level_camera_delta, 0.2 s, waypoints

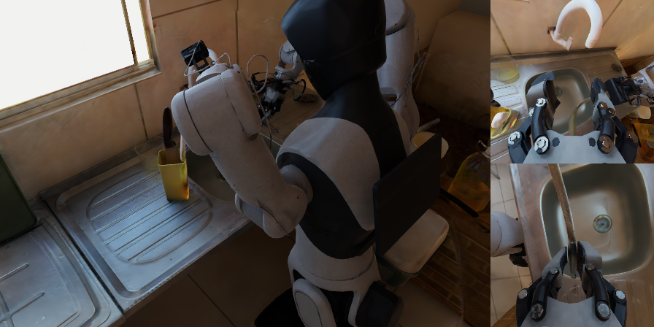R 55 708 1046, -47 78 -42, -54 13 83, 14. L -92 519 967, -19 41 89, 86 -37 35, 51. Camera 1000, 0 65 76, 100 0 0

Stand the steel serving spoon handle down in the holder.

R499488479480516495486 L500500500500500500499
